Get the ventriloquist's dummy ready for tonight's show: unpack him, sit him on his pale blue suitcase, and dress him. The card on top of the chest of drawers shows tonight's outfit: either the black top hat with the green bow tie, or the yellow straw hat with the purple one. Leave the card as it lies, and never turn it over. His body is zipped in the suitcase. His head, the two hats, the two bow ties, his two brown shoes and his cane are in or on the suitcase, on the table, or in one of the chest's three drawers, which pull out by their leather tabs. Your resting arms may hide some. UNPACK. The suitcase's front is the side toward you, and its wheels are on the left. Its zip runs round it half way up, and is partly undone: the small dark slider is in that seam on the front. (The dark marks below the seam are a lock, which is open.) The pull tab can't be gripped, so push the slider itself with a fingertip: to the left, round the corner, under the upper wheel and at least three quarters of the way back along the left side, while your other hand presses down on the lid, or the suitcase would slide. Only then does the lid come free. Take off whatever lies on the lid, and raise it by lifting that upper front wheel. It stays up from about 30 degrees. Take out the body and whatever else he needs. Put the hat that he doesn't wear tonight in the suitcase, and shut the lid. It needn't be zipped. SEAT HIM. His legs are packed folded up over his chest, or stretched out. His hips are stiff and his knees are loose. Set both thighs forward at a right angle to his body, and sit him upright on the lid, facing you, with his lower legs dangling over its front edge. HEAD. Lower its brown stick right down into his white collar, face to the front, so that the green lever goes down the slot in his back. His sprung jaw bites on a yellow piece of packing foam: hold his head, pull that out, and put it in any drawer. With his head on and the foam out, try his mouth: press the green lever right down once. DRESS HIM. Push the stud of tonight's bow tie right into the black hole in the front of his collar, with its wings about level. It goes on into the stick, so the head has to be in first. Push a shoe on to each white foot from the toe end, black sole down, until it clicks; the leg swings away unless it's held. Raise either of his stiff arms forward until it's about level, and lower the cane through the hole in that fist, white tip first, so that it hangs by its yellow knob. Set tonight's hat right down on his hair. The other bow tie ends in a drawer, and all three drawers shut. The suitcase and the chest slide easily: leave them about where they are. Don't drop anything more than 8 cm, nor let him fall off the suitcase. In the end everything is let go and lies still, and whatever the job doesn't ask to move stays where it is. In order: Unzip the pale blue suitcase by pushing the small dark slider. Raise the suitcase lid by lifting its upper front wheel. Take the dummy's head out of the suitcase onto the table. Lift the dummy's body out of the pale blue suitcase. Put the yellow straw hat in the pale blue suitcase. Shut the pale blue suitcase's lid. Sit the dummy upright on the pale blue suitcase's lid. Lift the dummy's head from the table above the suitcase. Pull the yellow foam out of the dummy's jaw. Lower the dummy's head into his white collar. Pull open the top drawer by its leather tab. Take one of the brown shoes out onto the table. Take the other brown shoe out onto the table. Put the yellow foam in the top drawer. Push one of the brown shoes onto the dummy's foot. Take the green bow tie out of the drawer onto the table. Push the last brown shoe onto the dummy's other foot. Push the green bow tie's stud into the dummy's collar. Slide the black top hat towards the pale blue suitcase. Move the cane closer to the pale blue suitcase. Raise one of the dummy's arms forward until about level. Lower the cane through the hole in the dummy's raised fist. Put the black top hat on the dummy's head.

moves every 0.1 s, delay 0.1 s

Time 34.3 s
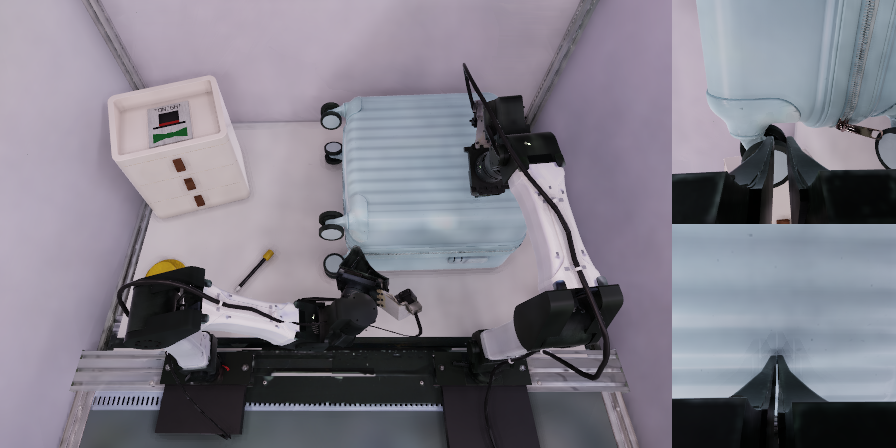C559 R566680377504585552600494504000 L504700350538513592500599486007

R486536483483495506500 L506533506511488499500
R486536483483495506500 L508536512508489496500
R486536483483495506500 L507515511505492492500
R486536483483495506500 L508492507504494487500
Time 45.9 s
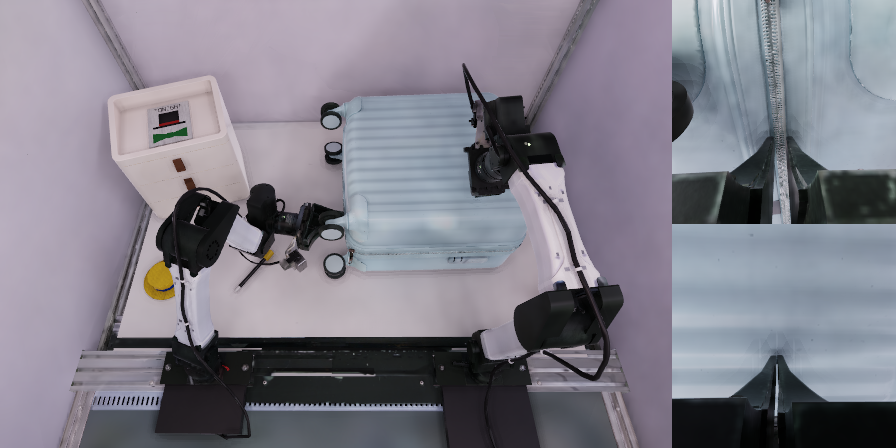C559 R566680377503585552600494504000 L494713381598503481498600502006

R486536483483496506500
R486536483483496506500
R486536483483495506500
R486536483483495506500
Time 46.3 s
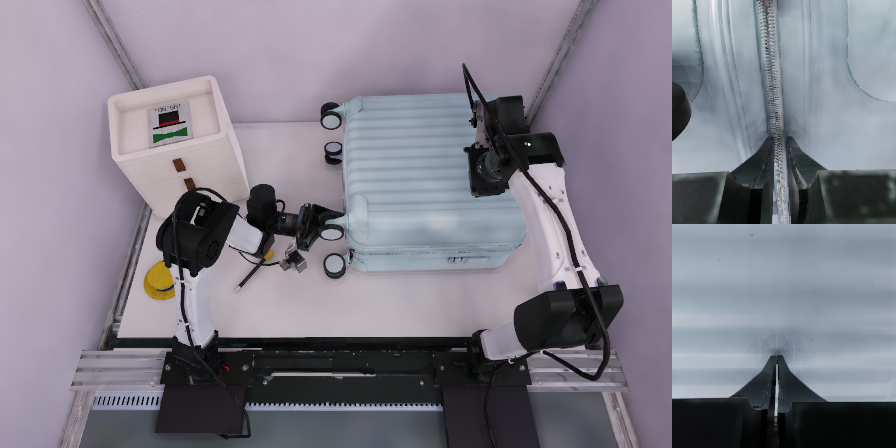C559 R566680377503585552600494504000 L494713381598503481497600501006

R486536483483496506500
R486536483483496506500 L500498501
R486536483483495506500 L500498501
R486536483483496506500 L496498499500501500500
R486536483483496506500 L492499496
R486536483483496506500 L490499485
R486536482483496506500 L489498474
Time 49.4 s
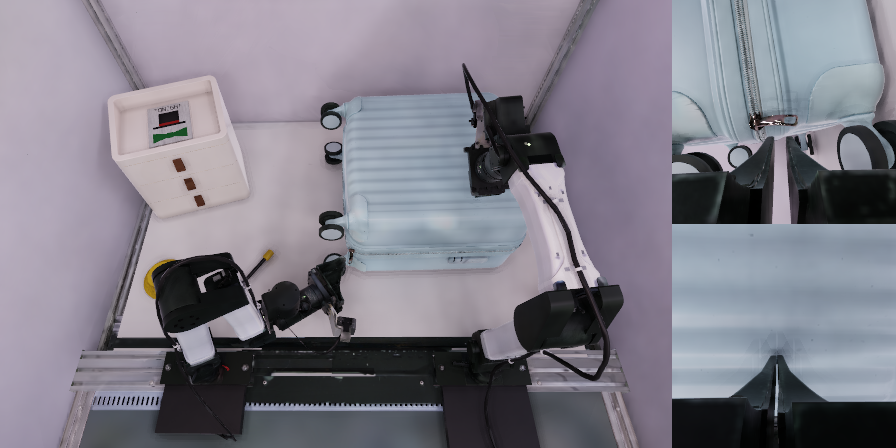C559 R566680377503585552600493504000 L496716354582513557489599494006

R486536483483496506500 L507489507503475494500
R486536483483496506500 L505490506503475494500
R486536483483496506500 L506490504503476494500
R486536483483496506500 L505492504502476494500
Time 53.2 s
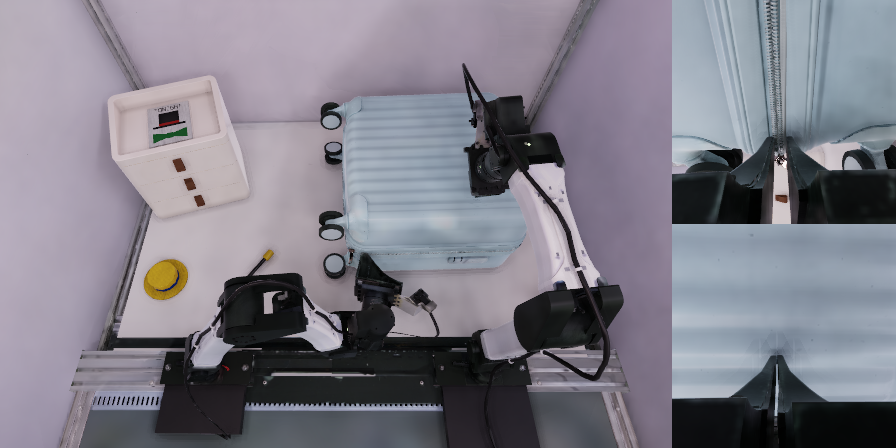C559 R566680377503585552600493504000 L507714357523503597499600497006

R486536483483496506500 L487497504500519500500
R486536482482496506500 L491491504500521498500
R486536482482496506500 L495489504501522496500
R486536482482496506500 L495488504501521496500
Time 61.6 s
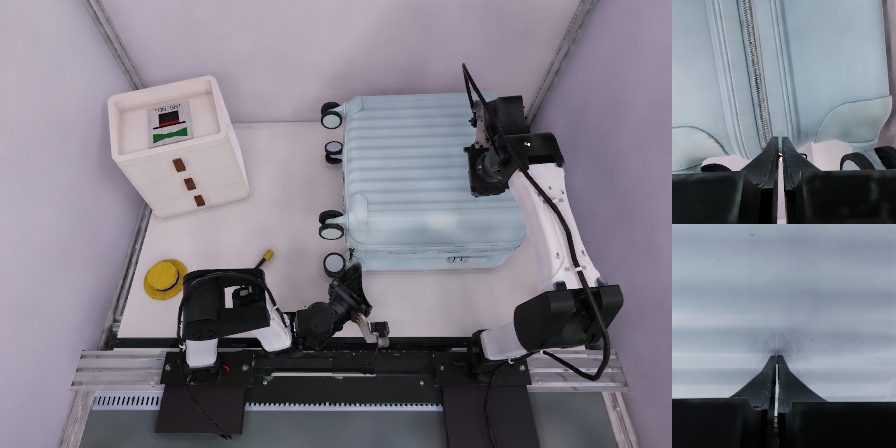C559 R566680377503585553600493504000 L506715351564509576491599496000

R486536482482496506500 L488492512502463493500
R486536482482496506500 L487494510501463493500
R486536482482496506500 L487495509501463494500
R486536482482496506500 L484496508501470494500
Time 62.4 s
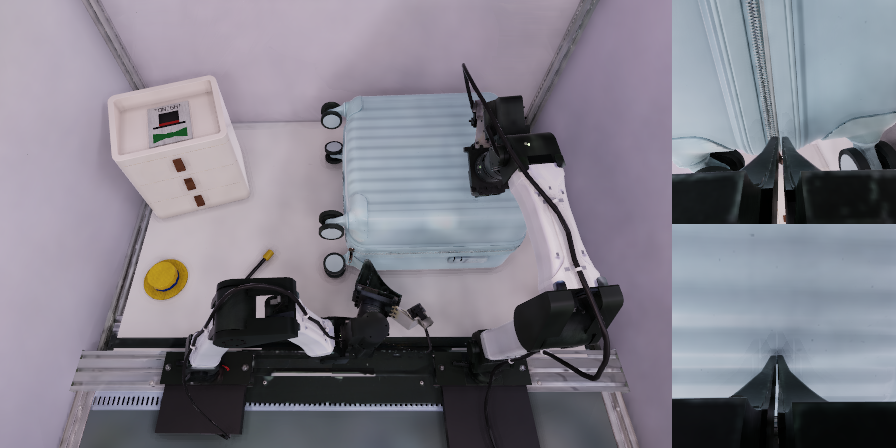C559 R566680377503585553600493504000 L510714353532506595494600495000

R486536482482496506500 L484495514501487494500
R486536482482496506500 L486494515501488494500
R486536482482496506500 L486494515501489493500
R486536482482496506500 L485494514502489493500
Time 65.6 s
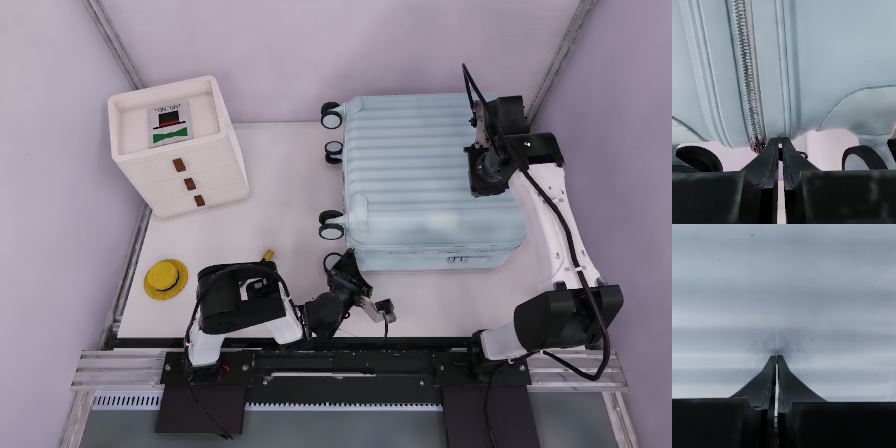C559 R566680377503585553600493504000 L500716361556507583496600494000

R486536482482496506500 L499488497503519498500
R486536482482496506500 L499488497503518498500
R486536482482496506500 L500487497503518499500
R486536482482496506500 L500487497503518499500
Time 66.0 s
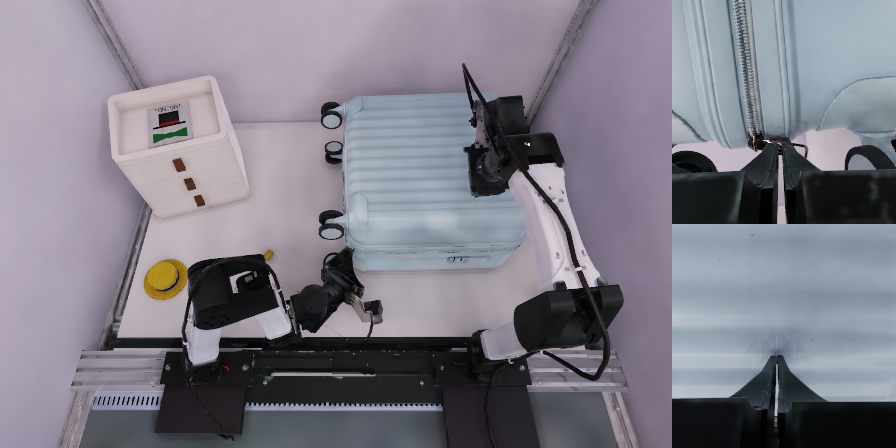C559 R566680377503585553600493504000 L499717362565508576495600493000

R486536482482496506500 L500486497504517499500
R486536482482496506500 L499486498504517499500
R486536482482496506500 L499486498504516498500
R486536482482496506500 L499486499504516498500
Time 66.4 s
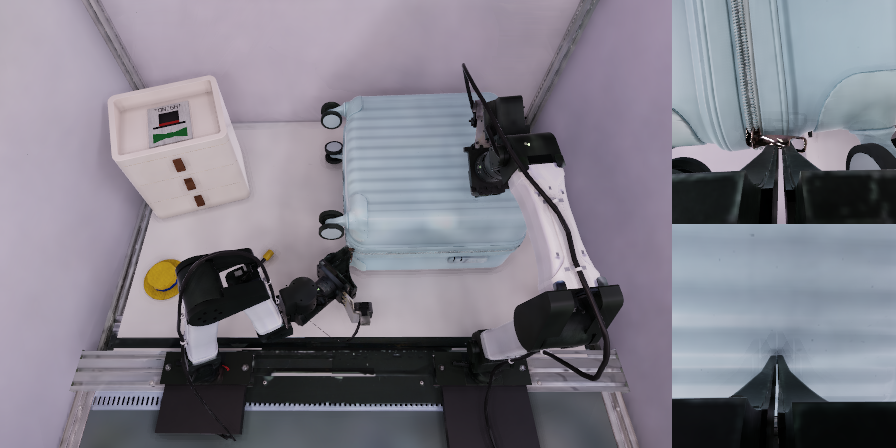C559 R566680377503585553600493504000 L498717362575511565493599492000

R486536482482496506500 L500485498505516497500
R486536482482496506500 L501486495505517498500
R486536482482496506500 L502487491505518498500
R486536482482496506500 L502486490505518498500
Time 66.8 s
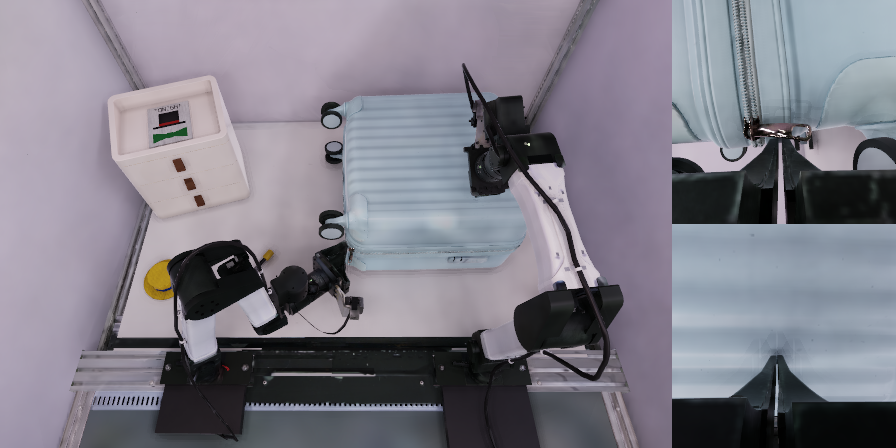C559 R566680377503585553600493504000 L497717365580511558493599492000

R486536482482496506500 L501486490506518498500
R486536482482496506500 L501486490506518498500
R486536482482496506500 L501486490506519498500
R486536482482496506500 L501486489506519497500
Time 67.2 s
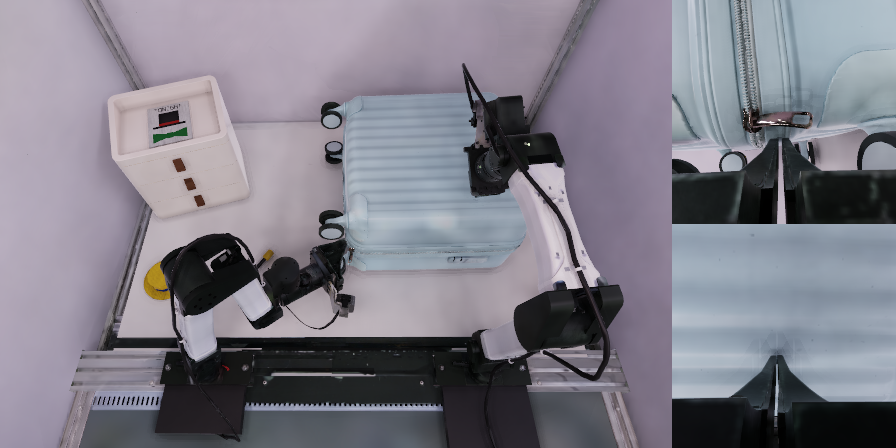C559 R566680377503585553600493504000 L497717367586511550492599492000

R486536482482496506500 L502487489506519498500
R486536482482496506500 L502487489506518498500
R486536482482496506500 L502488489506518498500
R486536482482496506500 L502489490506518498500
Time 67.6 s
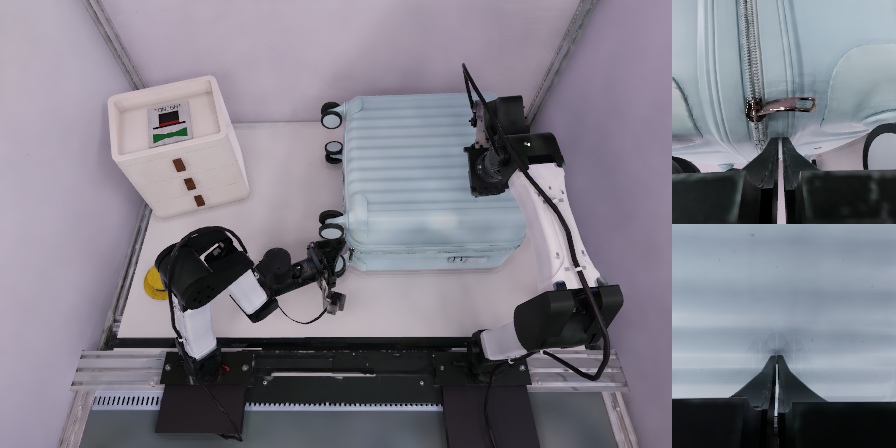C559 R566680377503585553600493504000 L496716367592510538493599493000

R486536482482496506500 L502489492506518498500
R486536482482496506500 L503489493506517498500
R486536482482496506500 L504490494506518499500
R486536482482496506500 L504494494505518499500
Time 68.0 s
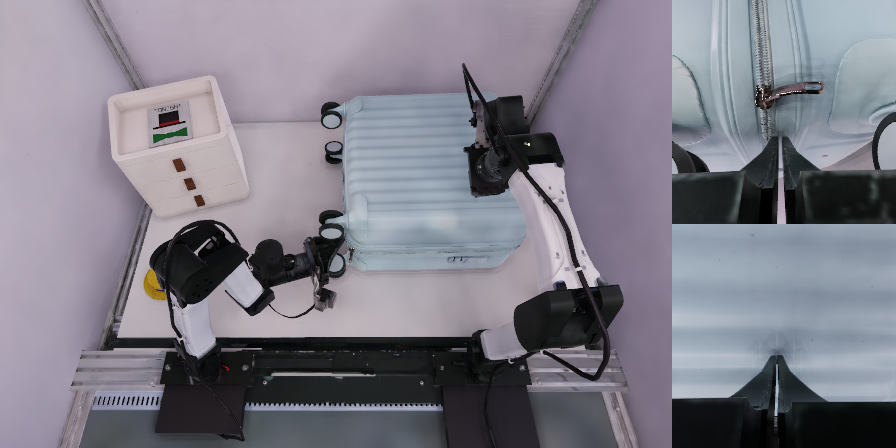C559 R566680377503585553600493504000 L496714368595507529494600495000

R486536482482496506500 L503498494505519500500
R486536482482496506500 L502501494504519500500
R486536482482496506500 L502503493503519500500
R486536482482496506500 L502503492503519500500
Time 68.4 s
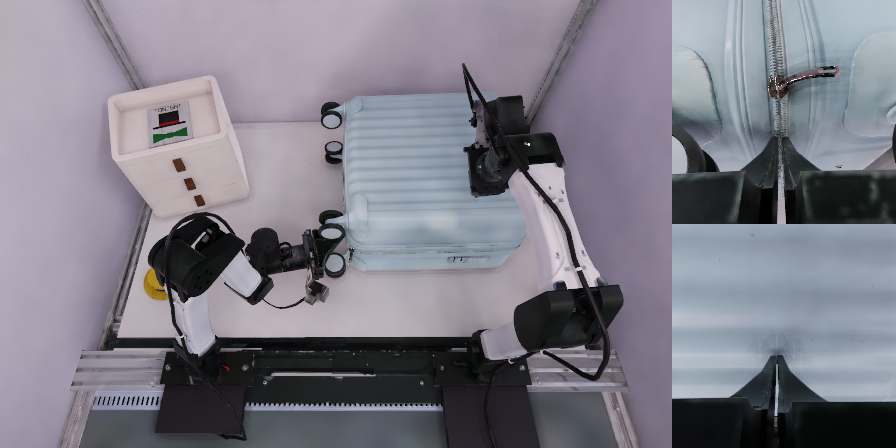C559 R566680377503585553600493504000 L496712370599504515496600498000

R486536482482496506500 L501503492502519500500
R486536482482496506500 L501503492502519500500
R486536482482496506500 L500504492502515501500
R486536482482496506500 L500505490501511501500
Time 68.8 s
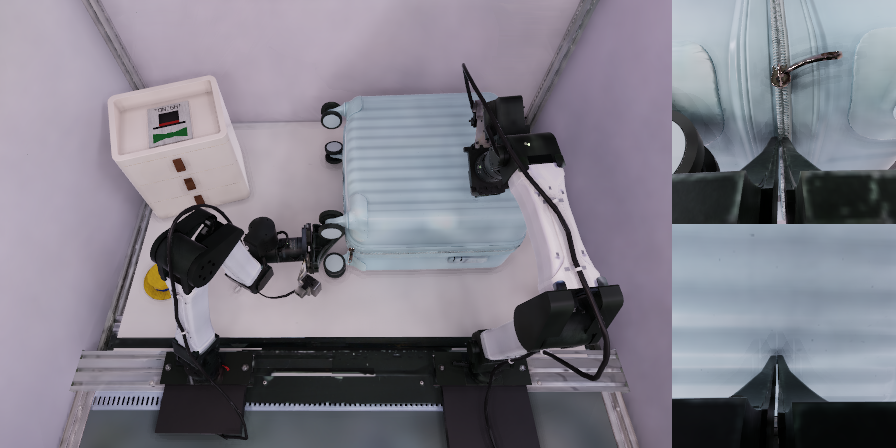C559 R566680377503585553600493504000 L496712371600503503497600500000

R486536482482496506500 L500506488501508502500
R486536482482496506500 L500506490501506501500
R486536482482496506500 L500505491501505501500
R486536482482496506500 L500505491501505501500
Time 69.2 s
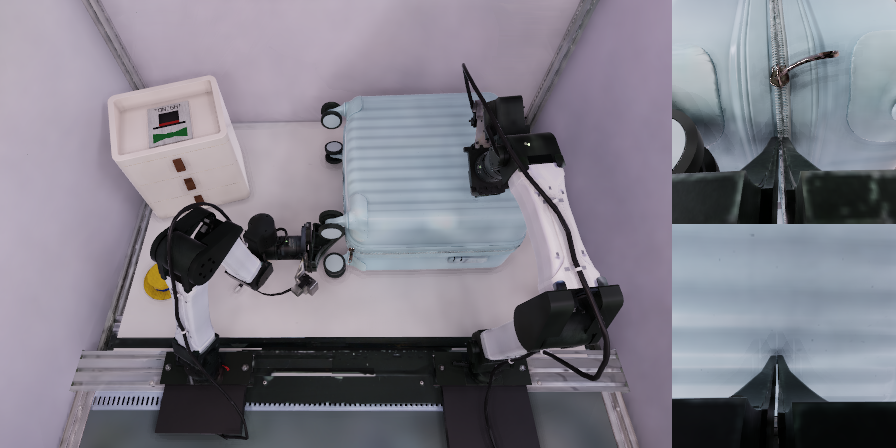C559 R566680377503585553600493504000 L496712370600503500497600500000

R486536482482496506500 L500504492501504501500
R486536482482496506500 L500504494500503501500
R486536482482496506500 L500504495
R486536482482496506500 L500503497
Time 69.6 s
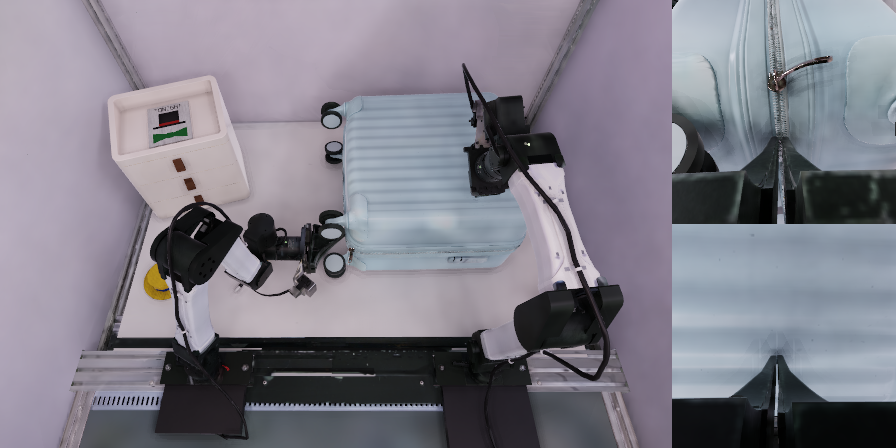C559 R566680377503585553600493504000 L496712369600503497497600502000

R486536482482496506500 L500503498
R486536482482496506500 L500503499
R486536482482496506500 L499502500
R486536482482496506500 L499502500
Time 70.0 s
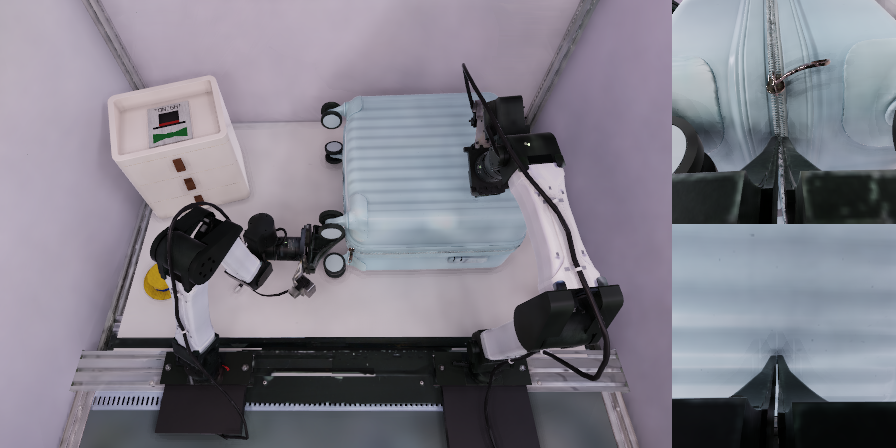C559 R566680377503585553600493504000 L496712369600504496497600502000

R486536482482496506500 L499502500
R486536482482496506500 L499502500
R486536482482496506500 L499502500
R486536482482496506500 L499502500
R486536482482496506500
R486536482482496506500
R486536482482496506500
R486536482482496506500
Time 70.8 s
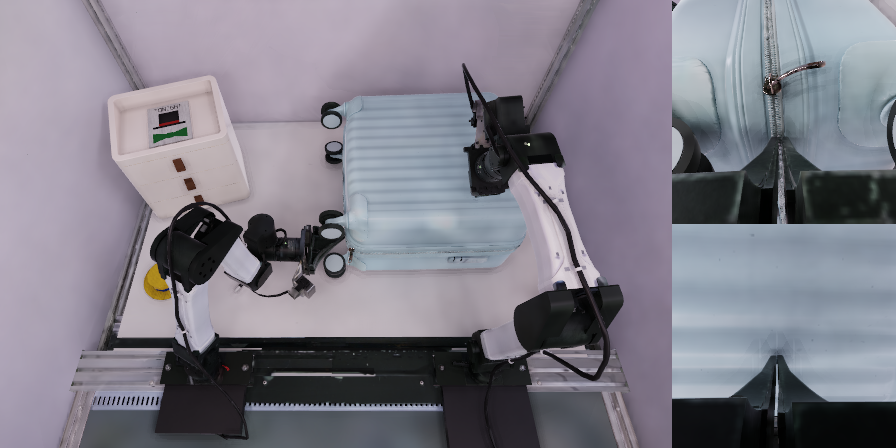C559 R566680377503585553600493504000 L495713368600504496496600501000

R486536482482496506500
R486536482482496506500
R486536482482496506500 L496500499500501500500
R486536482482496506500 L492500498500503501500
R486536482482496506500 L488500494500503501500
R486536482482496506500 L486499489501503502500
R486536482482496506500 L491495484502499501500
R486536482482496506500 L499489483504495500500
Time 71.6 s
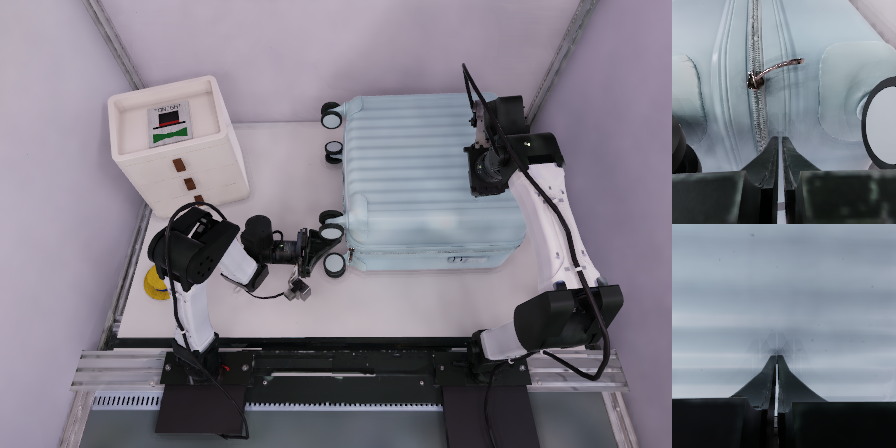C559 R566680377503585553600493504000 L492716367600507496493600497000

R486536482482496506500 L504488484505490499500
R486536482482496506500 L507488487505487499500
R486536482482496506500 L507485490505484498500
R486536482482496506500 L506481494506482497500
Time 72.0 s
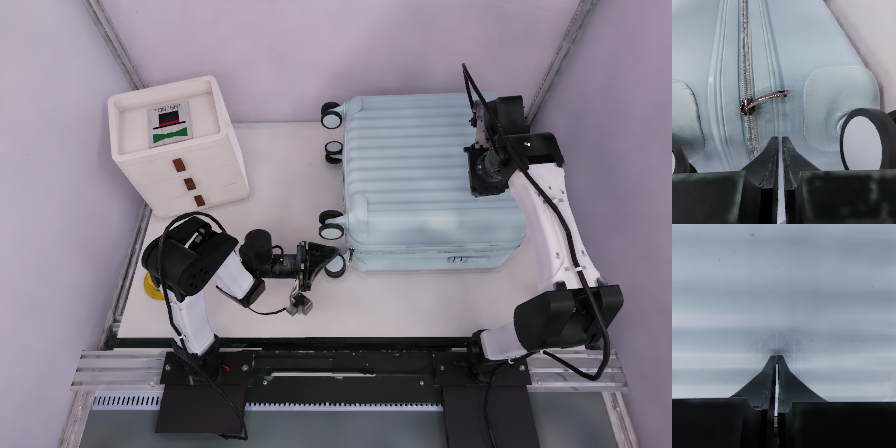C559 R566680377503585553600493504000 L493718359599511504489599494000

R486536482482496506500 L507479497506482496500
R486536482482496506500 L507479499506481495500
R486536482482496506500 L508480503506481495500
R486536482482496506500 L509480504505481494500
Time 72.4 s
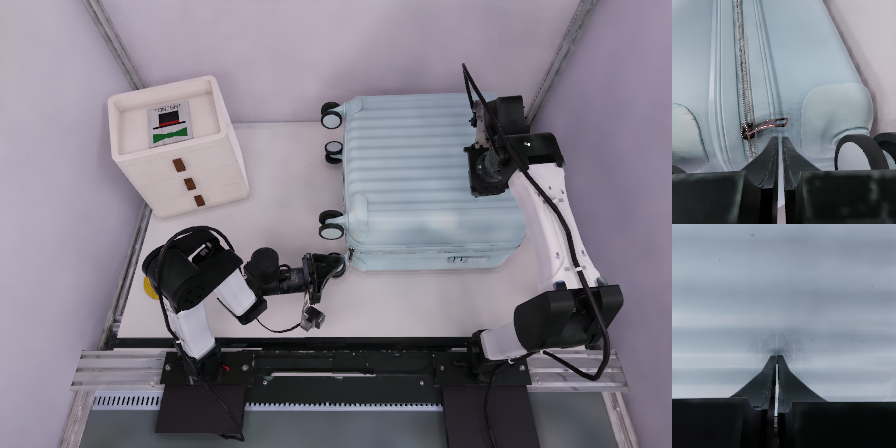C559 R566680377503585553600493504000 L496719354598514517487599495000

R486536482482496506500 L510478506505482494500
R486536482482496506500 L510478506505482493500
R486536482482496506500 L510479506504482494500
R486536482482496506500 L511478506504482493500
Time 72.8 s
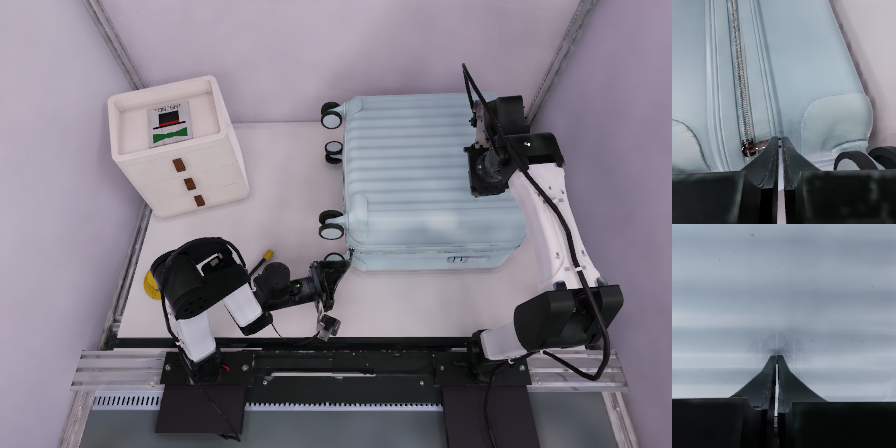C559 R566680377503585553600493504000 L499719352594515530486599495000

R486536482482496506500 L512478506504482493500
R486536482482496506500 L514477507504481492500
R486536482482496506500 L515478509503482492500
R486536482482496506500 L515481510502483493500
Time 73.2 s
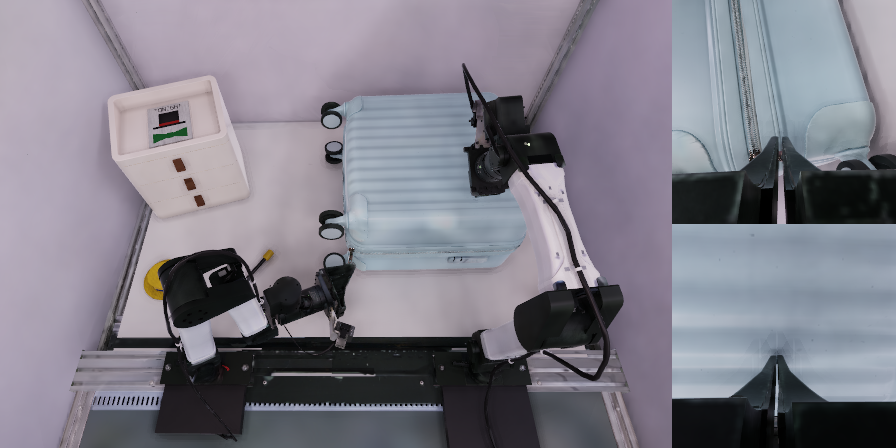C559 R566680377503585553600493504000 L503717350590513542488599496000

R486536482482496506500 L510483515501487494500
R486536482482496506500 L508484517501490494500
R486536482482496506500 L507485517501494494500
R486536482482496506500 L508485515502496494500
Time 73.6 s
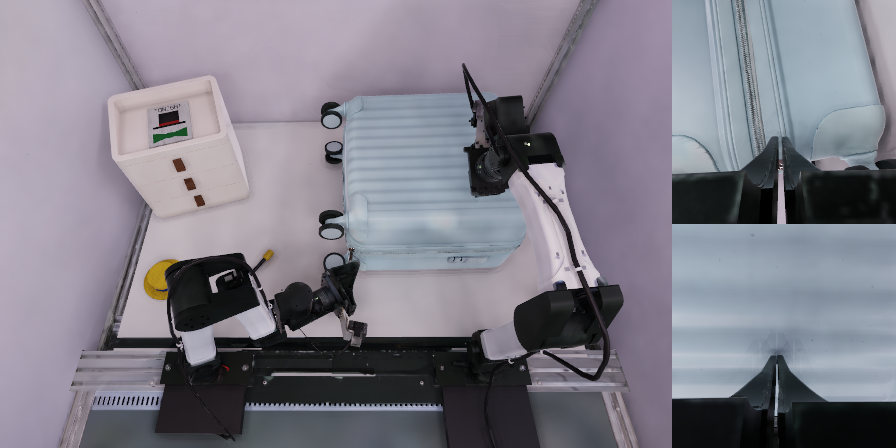C559 R566680377503585553600493504000 L504717352586513550488599495000

R486536482482496506500 L510484515502498494500
R486536482482496506500 L509483516502498493500
R486536482482496506500 L509482514502499493500
R486536482482496506500 L510482510502500493500
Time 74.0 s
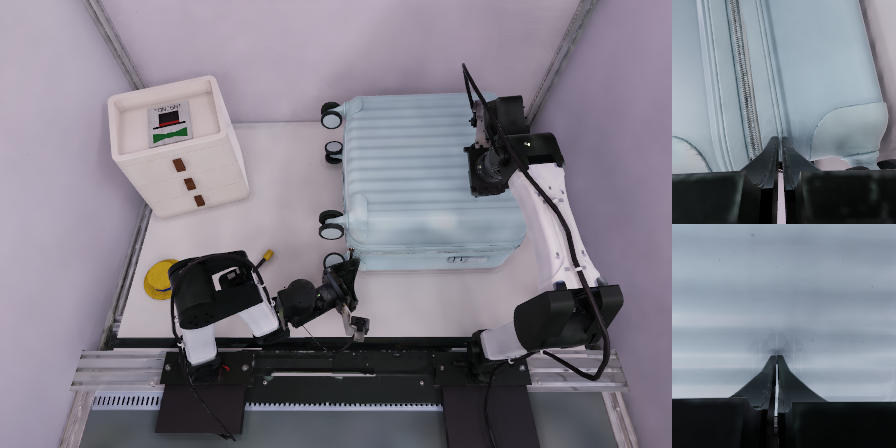C559 R566680377503585553600493504000 L504718355584514552487599494000

R486536482482496506500 L510482506502500493500
R486536482482496506500 L511481505502501493500
R486536482482496506500 L510482505502501493500
R486536482482496506500 L510482505502501493500
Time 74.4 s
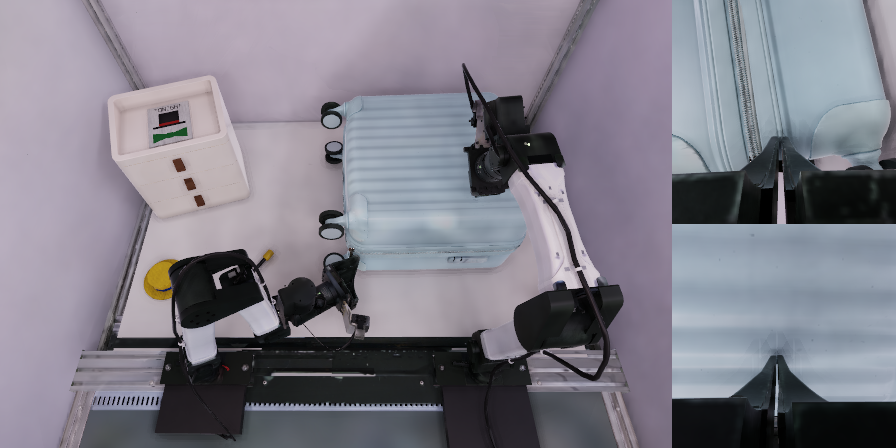C559 R566680377503585553600493504000 L504717356584513553488599494000

R486536482482496506500 L509483504502501494500
R486536482482496506500 L506486504502500495500
R486536482482496506500 L504487504502499495500
R486536482482496506500 L503488505502499496500
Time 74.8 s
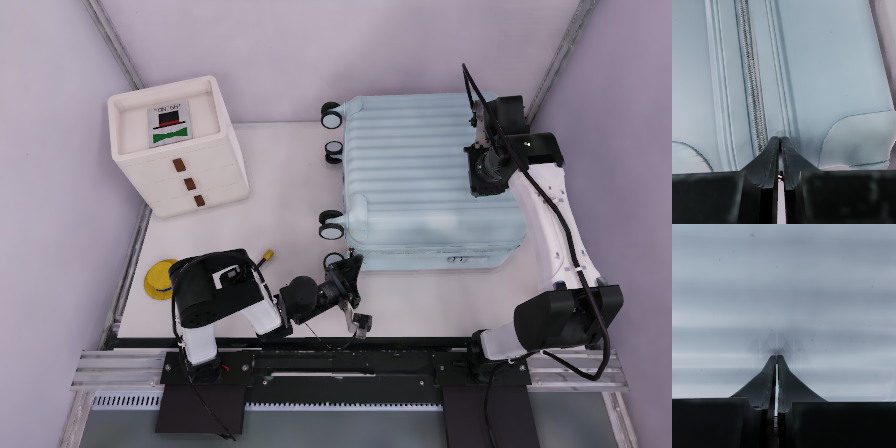C559 R566680377503585553600493504000 L506716355585512551490599494000

R486536482482496506500 L502488505502498496500
R486536482482496506500 L501489505502498497500
R486536482482496506500 L500490505502498497500
R486536482482496506500 L500490505502498497500
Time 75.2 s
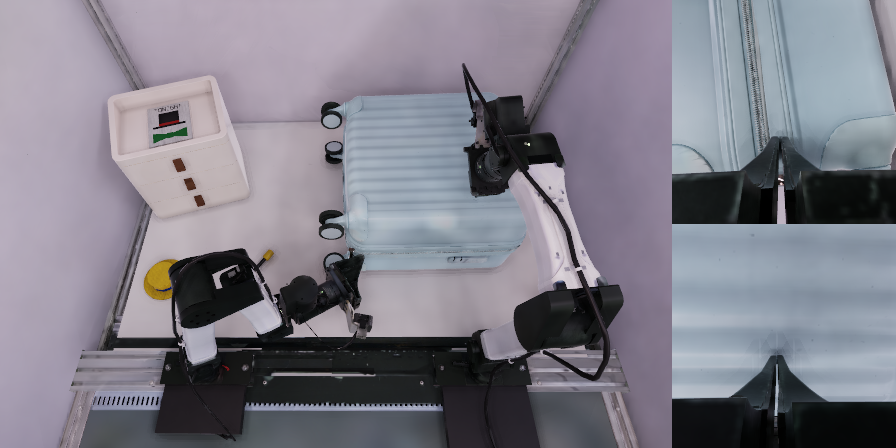C559 R566680377503585553600493504000 L507716355586511550490599494000

R486536482482496506500 L500490503502498497500
R486536482482496506500 L500490502502498497500
R486536482482496506500 L500489499502498497500
R486536482482496506500 L500489496502498497500
R486536482482496506500 L500489495502498497500
R486536482482496506500 L498490497502498497500
R486536482482496506500 L495490499502498497500
R486536482482496506500 L494490501502499498500
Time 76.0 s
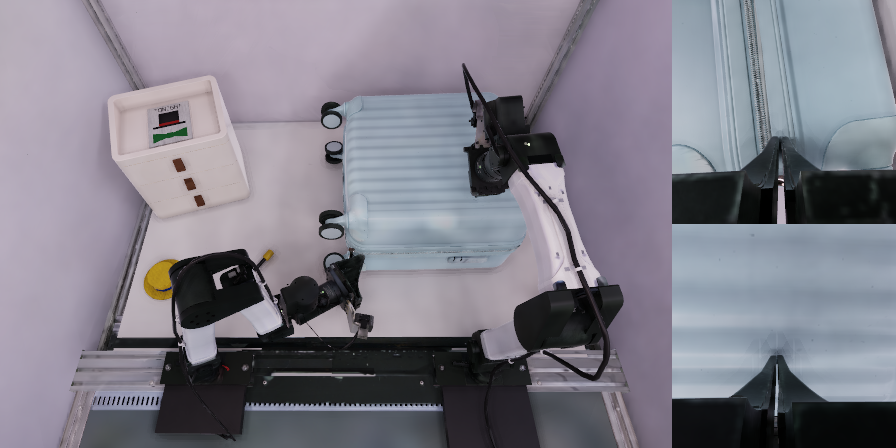C559 R566680377503585553600493504000 L507715355586511551491599494000

R486536482482496506500 L493490502502500498500
R486536482482496506500 L494490501502500498500
R486536482482496506500 L494491501502500498500
R486536482482496506500 L493492501502499498500
R486536482482496506500 L493492501502499498500
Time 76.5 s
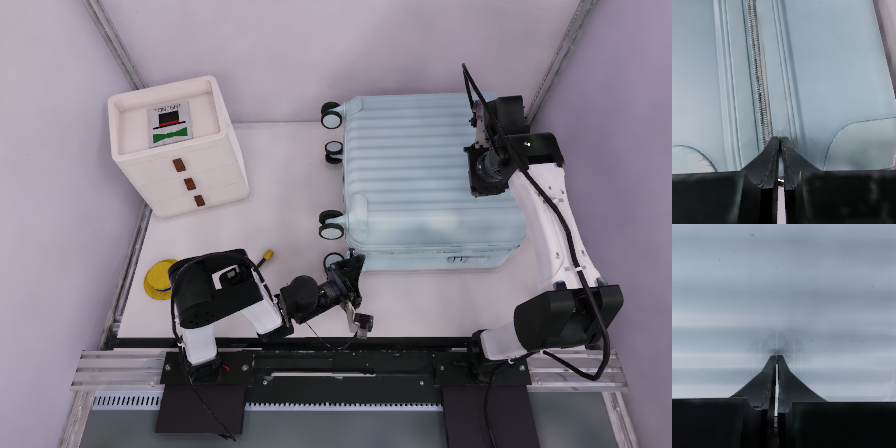C559 R566680377503585553600493504000 L507715355586511550491599494000

R486536482482496506500 L493492501502499498500
R486536482482496506500 L493492501502499498500
R486536482482496506500 L493492501502499498500
R486536482482496506500 L493492501502499498500
R486536482482496506500 L493492502502499498500
R486536482482496506500 L493492501502499498500
R486536482482496506500 L492492499502498498500
R486536482482496506500 L491492496502498498500
R486536482482496506500 L491492496502498498500
R486536482482496506500 L490492493502498498500
R486536482482496506500 L489492491502498498500
R486536482482496506500 L489492491502498498500
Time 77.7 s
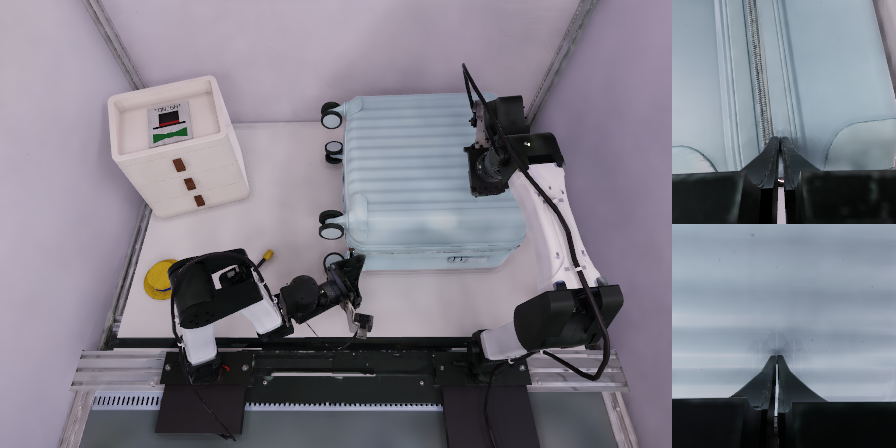C559 R566680377503585553600493504000 L507715355586510549491599494000

R486536482482496506500 L488494493502498499500
R486536482482496506500 L488498493
R486536482482496506500 L488499493
R486536482482496506500 L488499493
R486536482482496506500 L488499493
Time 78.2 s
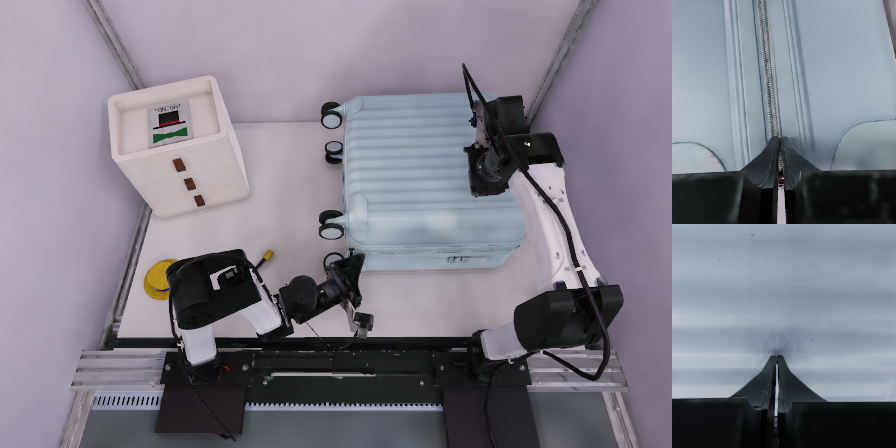C559 R566680377503585553600493504000 L506713355586508551493600495000

R486536482482496506500 L491499493
R486536482482496506500 L496504492
R486536482482496506500 L500508494500502503500
R486536482482496506500 L501508496499502503500
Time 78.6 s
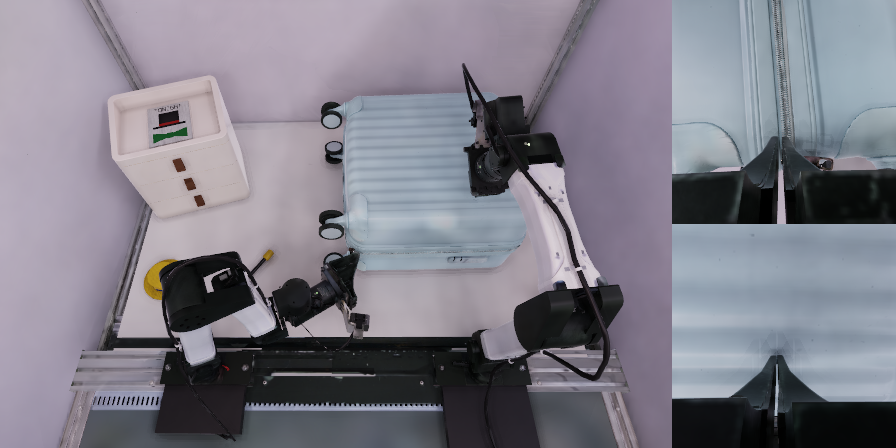C559 R566680377503585553600493504000 L504711354585506552495600496000

R486536482482496506500 L501506498
R486536482482496506500 L501506499
R486536482482496506500 L501506499
R486536482482496506500 L501506499
R486536482482496506500 L500506499
R486536482482496506500 L500506499
R486536482482496506500 L500505499
R486536482482496506500 L501505499
R486536482482496506500 L501503500
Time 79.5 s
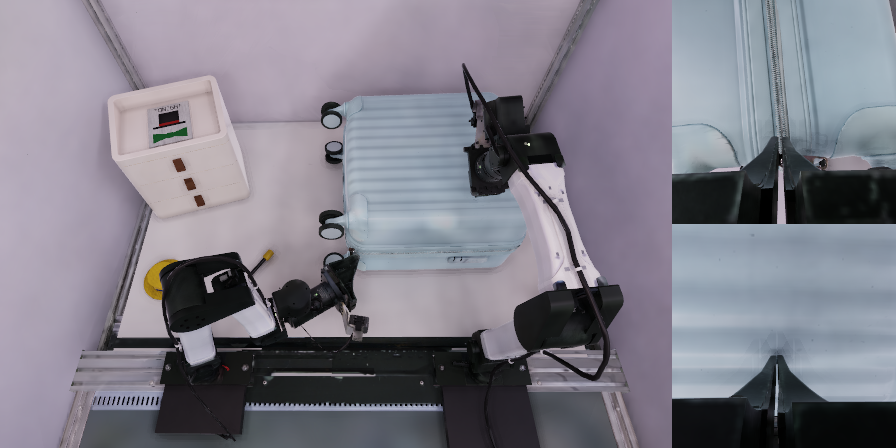C559 R566680377503585553600493504000 L504712353585507552494600496000

R486536482482496506500 L501502500
R486536482482496506500
R486536482482496506500
R486536482482496506500
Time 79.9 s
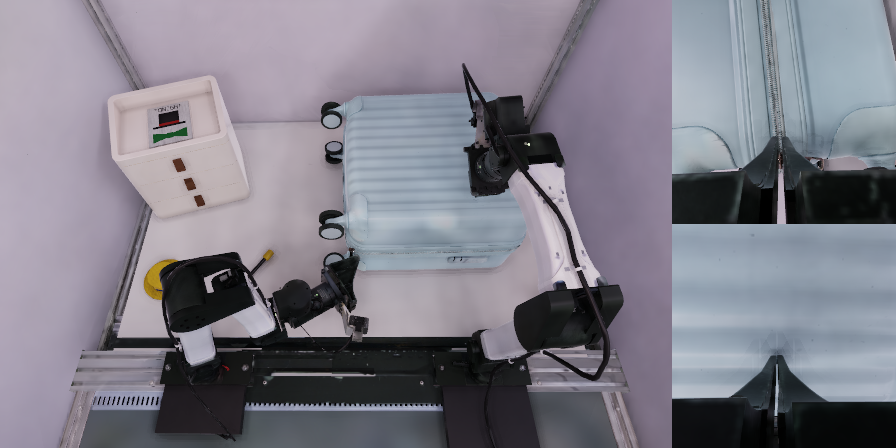C559 R566680377503585553600493504000 L504713353585509551493600496000

R486536482482496506500
R486536482482496506500 L500500502
R486536482482496506500 L501499503
R486536482482496506500 L501499505
R486536482482496506500 L502498505
R486536482482496506500 L503497506
R486536482482496506500 L503496508
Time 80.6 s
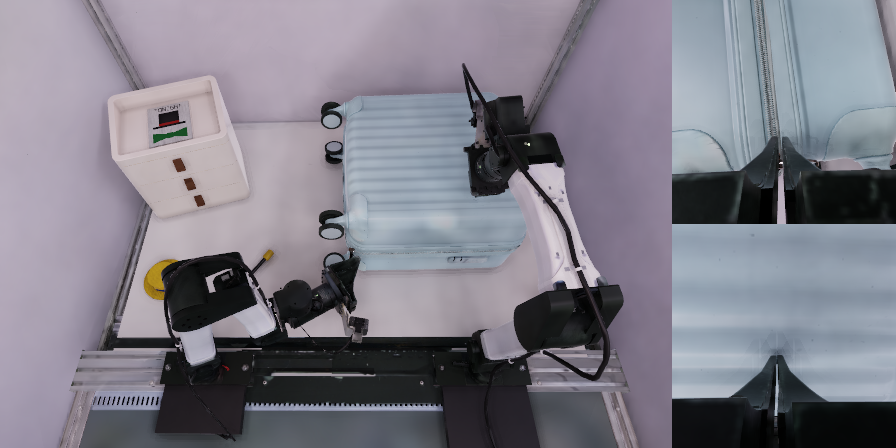C559 R566680377503585553600493504000 L504714353586509550492600495000

R486536482482496506500 L503495509
R486536482482496506500 L504494508
R486536482482496506500 L505492507
R486536482482496506500 L505492506502499497500
